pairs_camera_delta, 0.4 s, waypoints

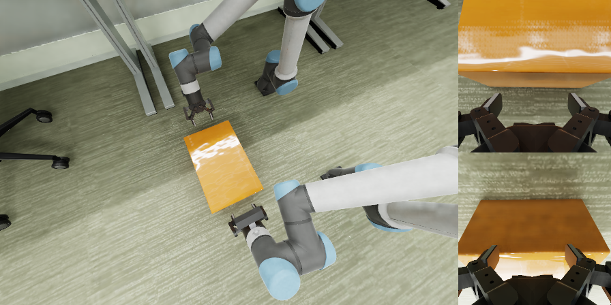R -134 -163 716, 22 74 64, 91 -38 13, 85. L 59 248 580, -19 -11 97, 90 -41 13, 85. Camera 797, 0 -33 -94

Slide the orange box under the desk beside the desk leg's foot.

R: position x=+0 y=+3 z=+4 rotation rx=+0.0 ry=-0.1 rz=+0.1 | L: position x=-4 y=+3 z=+8 rotation rx=+0.2 ry=-0.1 rz=+0.8
